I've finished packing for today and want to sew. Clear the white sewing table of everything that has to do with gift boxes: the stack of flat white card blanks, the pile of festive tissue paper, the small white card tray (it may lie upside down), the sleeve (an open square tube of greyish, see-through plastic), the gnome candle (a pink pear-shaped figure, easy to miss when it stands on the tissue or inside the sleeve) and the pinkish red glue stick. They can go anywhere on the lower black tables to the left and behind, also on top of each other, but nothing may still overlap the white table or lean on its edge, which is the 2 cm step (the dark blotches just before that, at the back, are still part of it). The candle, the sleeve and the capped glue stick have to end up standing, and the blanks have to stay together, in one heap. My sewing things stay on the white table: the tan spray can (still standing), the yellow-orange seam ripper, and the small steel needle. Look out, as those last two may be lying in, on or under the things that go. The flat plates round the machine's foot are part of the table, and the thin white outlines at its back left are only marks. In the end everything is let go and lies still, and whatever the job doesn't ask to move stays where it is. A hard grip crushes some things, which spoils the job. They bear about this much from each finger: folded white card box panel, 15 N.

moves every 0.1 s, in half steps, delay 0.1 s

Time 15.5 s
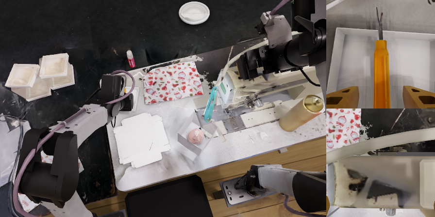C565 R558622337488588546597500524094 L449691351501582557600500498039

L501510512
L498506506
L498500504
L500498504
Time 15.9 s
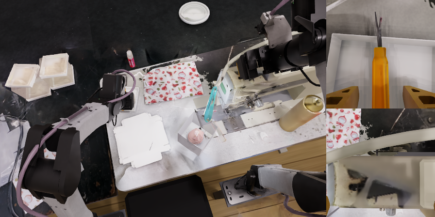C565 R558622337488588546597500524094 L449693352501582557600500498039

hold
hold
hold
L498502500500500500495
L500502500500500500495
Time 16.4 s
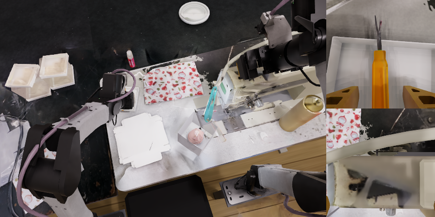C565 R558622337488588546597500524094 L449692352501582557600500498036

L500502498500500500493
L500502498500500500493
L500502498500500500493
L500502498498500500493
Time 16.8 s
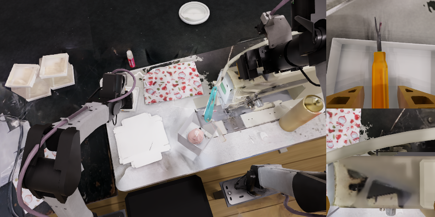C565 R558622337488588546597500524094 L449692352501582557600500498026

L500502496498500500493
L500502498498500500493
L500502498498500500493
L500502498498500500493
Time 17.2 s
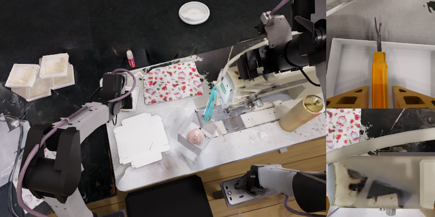C565 R558622337488588546597500524094 L449692352501582557600500498016

L500502498498500500493
L500502498498500500494
L500502498500500500495
L500474498500500500495
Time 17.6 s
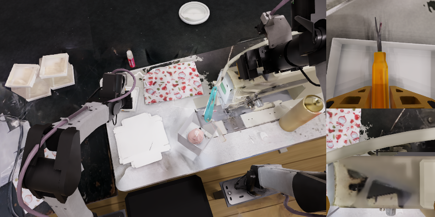C565 R558622337488588546597500524094 L449692352501582557600500498014

L500450498500500500506
L518424493500514502500
L536400494504526502500
L572404494510552499500
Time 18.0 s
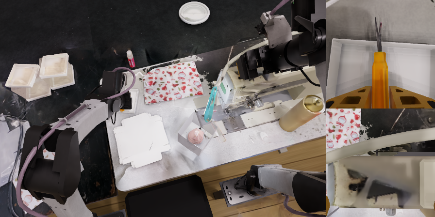C565 R558622337488588546597500524094 L450688349501586550600502493014

L602418494512572499500
L619448481506586500500
L625466473502592500500
L625470473504594500500
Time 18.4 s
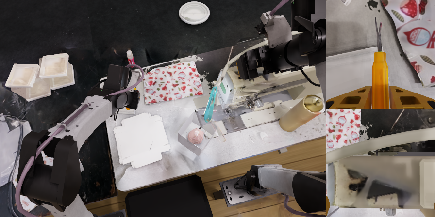C565 R558622337488588546597500524094 L466682347519587545590503457014

L625478473502596500500
L624492469500596500500
L624498467498598500500
L622496467498596498500
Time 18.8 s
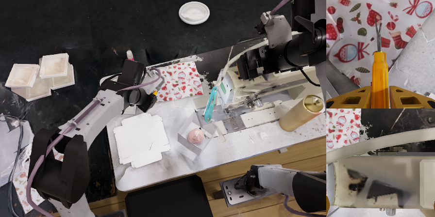C565 R558622337488588546597500524094 L482682342533590530566501425014

L622492469500596496500
L607502474502584494500
L593516476504574492500
L561532482504552492500
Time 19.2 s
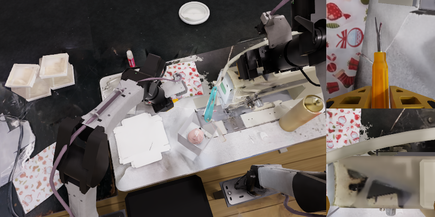C565 R558622337488588546597500524094 L499685338540591510528498404014

L537542488504534492500
L522538493504520492500
L514534493502512492500
L507536484496510494500
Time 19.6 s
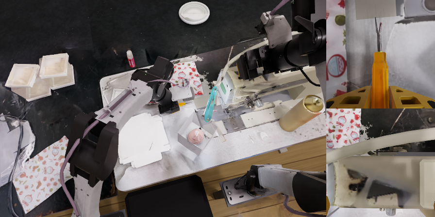C565 R558622337488588546597500524094 L502689339542590510519502402014

L505538480494508496500
L505530482494508496500
L505520482496506494500
L507514484496506494517
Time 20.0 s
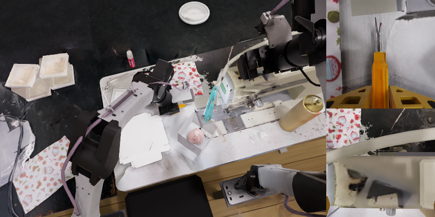C565 R558622337488588546597500524094 L502692339542590509519501402014

L507512484496506494517
L507510484496506494510
L507510484496506494500
L505508486496506496500
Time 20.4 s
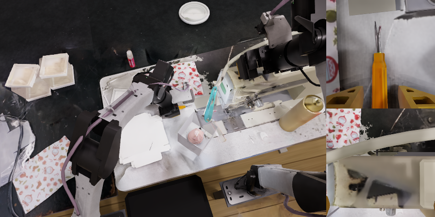C565 R558622337488588546597500524094 L503693338543590507518499402030

L504504492
L504502496
L502502496
L500504498
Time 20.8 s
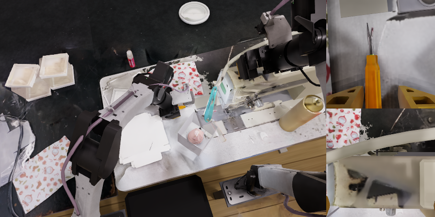C565 R558622337488588546597500524094 L503693337545589506516499401030

L500504498
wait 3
L492476498
L486452497
L471402490506492496500
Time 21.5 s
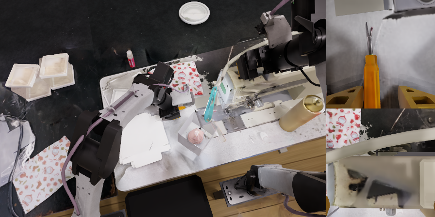C565 R558622337488588546597500524094 L502694335543590503515496401030

L463354490513484489500
L451322477523462477500
L440316468528442468500
L457352448524428463500
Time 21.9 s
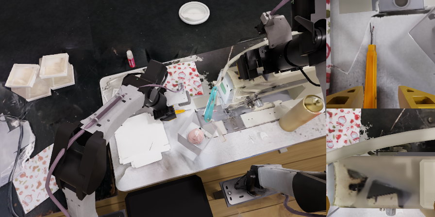C565 R558622337488588546597500524094 L496672328551584520530504405030

L476390435518422463500
L508440425512420465508
L533470420508420465508
L534484436504428472500
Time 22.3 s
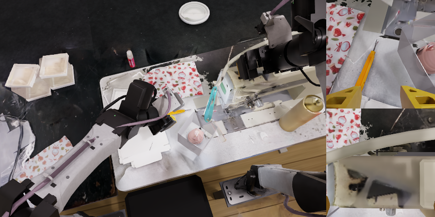C565 R558622337488588546597500524094 L502664314556570544557505418038

L520488459503430476500
L503480488505442482500
L490474503507452486500
L485468513509464487500
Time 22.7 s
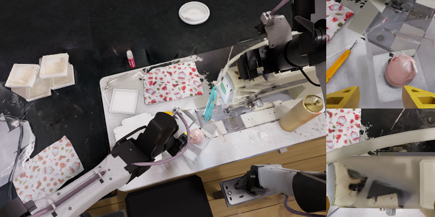C565 R558622337488588546597500524094 L506666308550568553572501431038

L485464517509474489500
L485464517510482491500
L487464515510486493500
L489464513510488493500
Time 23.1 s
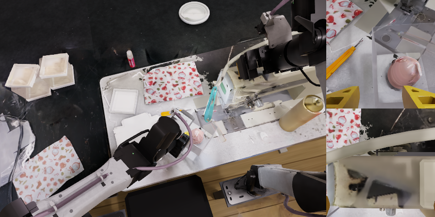C565 R558622337488588546597500524094 L505666308548567556576500436038

L489464511510490493500
L492470508508492494500
L494482506506494498500
L496496504
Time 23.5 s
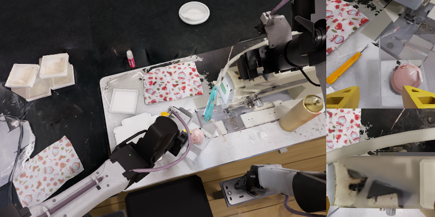C565 R558622337488588546597500524094 L504662310547564562579501439038

hold
hold
hold
hold
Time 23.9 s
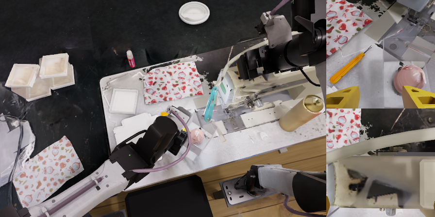C565 R558622337488588546597500524094 L504662310546563562580501440038

L515510513
L526518527
L537530542
L543534552
L545522551
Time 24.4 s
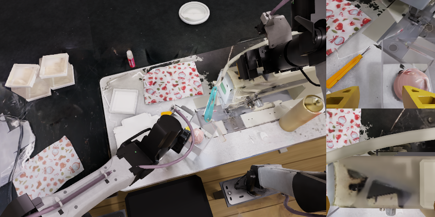C565 R558622337488588546597500524094 L508667314545564562580501440038

L541518546
L530518538
L524520535
L520516529
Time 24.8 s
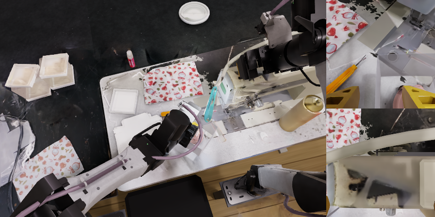C565 R558622337488588546597500524094 L512671318546564562580501440038

L518512527
L513504523
L511500521
L509498519
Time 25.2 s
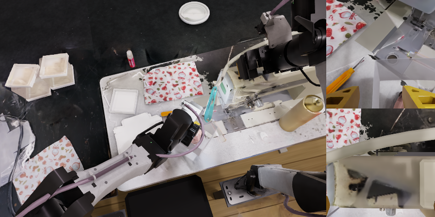C565 R558622337488588546597500524094 L513673319546564562580501440038

L507498520
L507498518
L507498518
L507500514
L504498508
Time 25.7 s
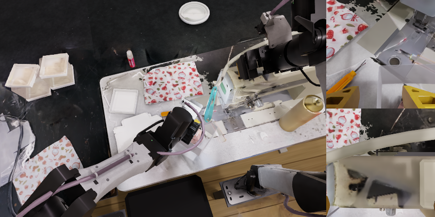C565 R558622337488588546597500524094 L514673321545564562580501440038

L504498504
hold
hold
hold
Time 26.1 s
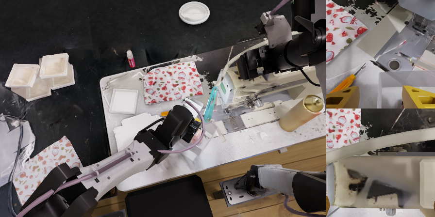C565 R558622337488588546597500524094 L514673322546563562579501439038

L498502500498500498495
L500502500498500498495
L500502500498500500493
L500502498500500500493
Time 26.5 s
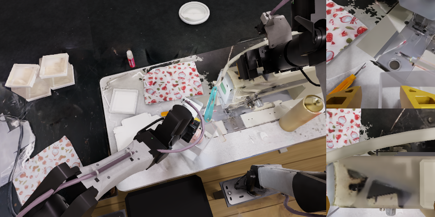C565 R558622337488588546597500524094 L514673322547564562579501439030

L500500498500498500493
L500500498500498500493
L500500498500500500493
L500500498500500500493
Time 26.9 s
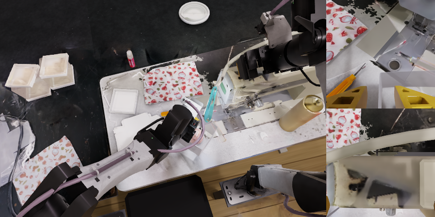C565 R558622337488588546597500524094 L514673322547563562579501439020

L500500498500500500493
L500500498500500500493
L500500498500500500493
L500500498500500500495
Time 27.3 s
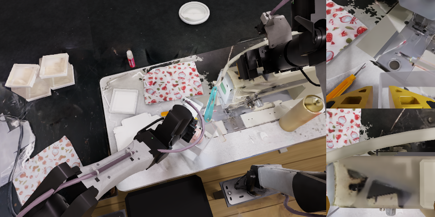C565 R558622337488588546597500524094 L514673322547563562579501439010

L500500498500500500495
L502500498
L500502498
L500500498
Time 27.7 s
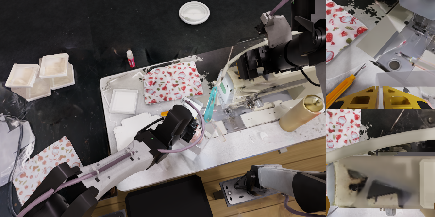C565 R558622337488588546597500524094 L514673322547563562579501439002

hold
L500502498498500500496
hold
L500482498498500496500
L498462498496500494500
L496440500491500490500
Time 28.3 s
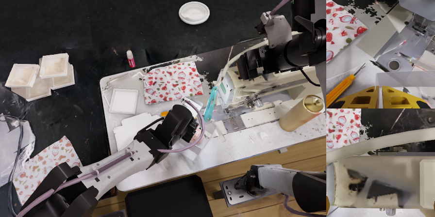C565 R558622337488588546597500524094 L514673321546566560580499440001

L494418506493500484506
L493400516495500476500
L489394517494498472500
L485398513492500474500
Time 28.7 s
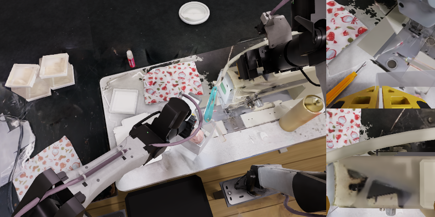C565 R558622337488588546597500524094 L512664322549566557580492440001

L482404507493500476500
L480404505495502480500
L478404503497502482500
L482414503499502484500
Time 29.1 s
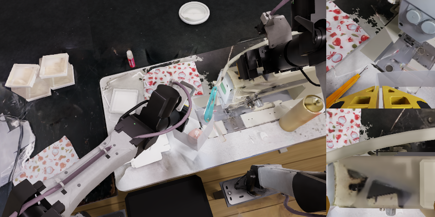C565 R558622337488588546597500524094 L508653323554566553579482442002

L486426503501502486500
L492446500501502490500
L494460500502500492500
L496468500504500492500
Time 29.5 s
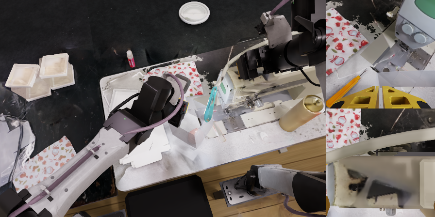C565 R558622337488588546597500524094 L507649323556565552578479441002

L496468500504500494500
L494468502504498494500
L494468502504498494500
L496472502504498496500
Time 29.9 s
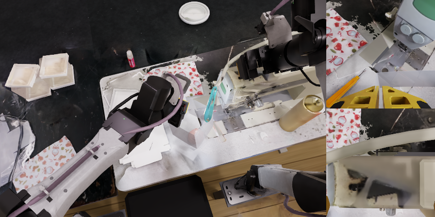C565 R558622337488588545597500524094 L507646323557563553578478442002

L498480500
L498494500
hold
hold
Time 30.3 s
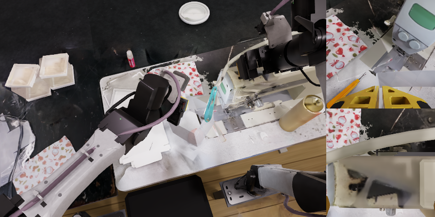C565 R558622337488588545597500524094 L507644323557562553578478442002

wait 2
L474500498
L450498495
L413498493
L393508488500500504500
L380528505498492508500
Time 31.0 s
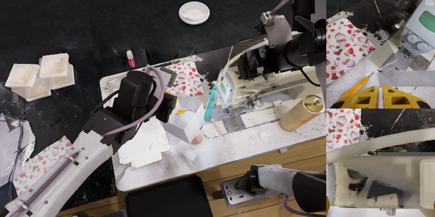C565 R558622337488588545597500524094 L491640325555560558581477446002

L377538525499486512500
L371550546497476514500
L363556556497470516500
L361558562497466518500
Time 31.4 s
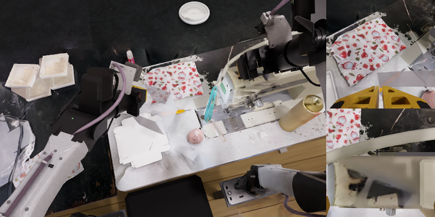C565 R558622337488588545597500524094 L471640333544560566589481458002

L360562570495464518500
L361570584493460520500
L359562595495458520500
L374546608501460520500
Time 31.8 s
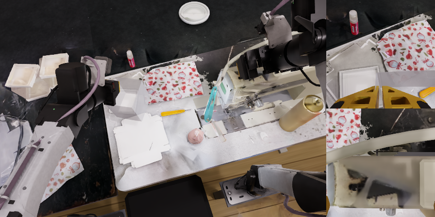C565 R558622337488588545597500524094 L448648345525564572597485479002

L383538613503462520500
L408538604501468516500
L425542593499472514500
L435540594499474512500
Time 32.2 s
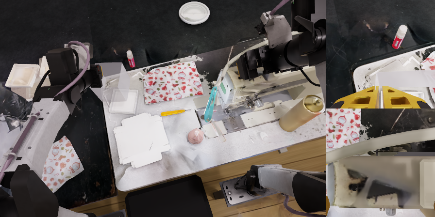C565 R558622337488588545597500524094 L431652363507564577600493497002

L438540602499474512500
L431550624499472510500
L428560639497472510500
L432572644494476508500
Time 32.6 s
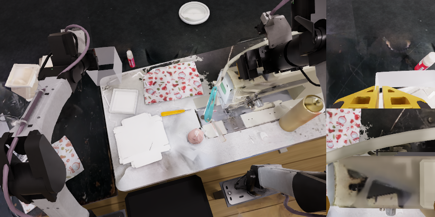C565 R558622337488588545597500524094 L423654382497562579600497507002

L440578644494482506500
L453584619494488506500
L464590594496492504500
L477592553496494504500
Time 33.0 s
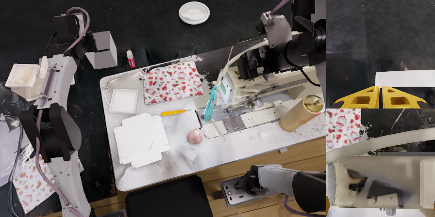C565 R558622337488588545597500524094 L415662403491562578599498513002

L486590527496494504500
L490582509494496504500
L494582502492496502500
L496594494488496503500
